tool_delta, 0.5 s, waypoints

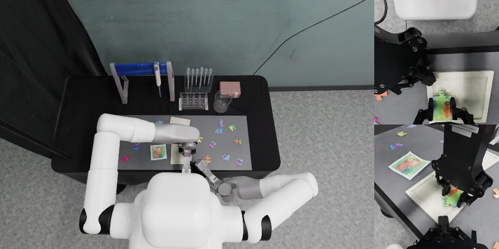R 28 1168 254, -62 47 63, 72 0 70, 0. L 7 1163 308, -1 100 -1, -100 -1 1, 28. Camera 1186, 1 93 38, 100 -1 0

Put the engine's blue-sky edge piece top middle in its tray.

R500500500 L500500503500500500495
